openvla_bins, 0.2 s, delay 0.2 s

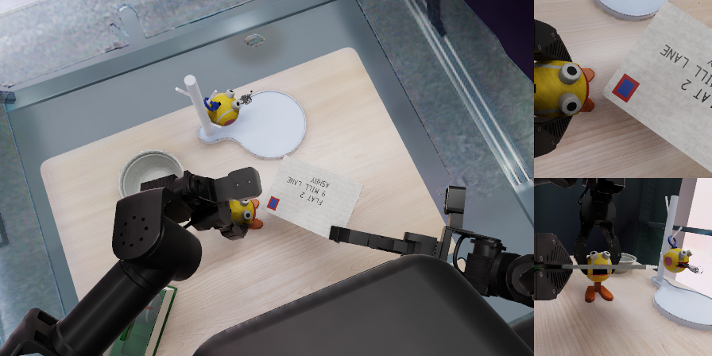R 134 107 772, -93 -16 34, 31 18 93, 4. L -57 73 852, 30 16 94, 18 96 -22, 56. Camera 904, 0 -25 -97

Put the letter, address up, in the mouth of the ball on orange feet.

128 128 132 127 124 129 0 128 128 128 128 128 128 94
